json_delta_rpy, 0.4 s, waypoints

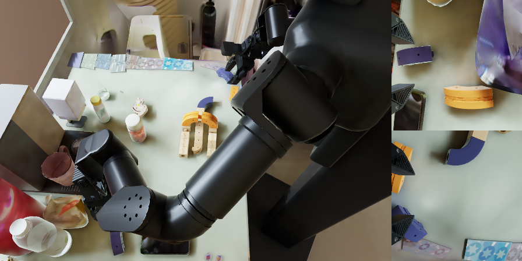R 312 -253 101, 40 4 -92, 61 -76 23, 61. L 329 491 103, -22 18 -96, -75 -66 5, 61. Camera -10 539 986, 28 -45 -85, -85 -53 0

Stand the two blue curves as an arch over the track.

{"right": {"position": {"x": 18.0, "y": -53.0, "z": -13.1}, "rotation": {"roll": 8.3, "pitch": 6.5, "yaw": -37.2}, "grip": 0.60}, "left": {"position": {"x": -7.1, "y": 32.9, "z": -24.3}, "rotation": {"roll": 2.7, "pitch": -1.8, "yaw": 7.7}, "grip": 0.60}}
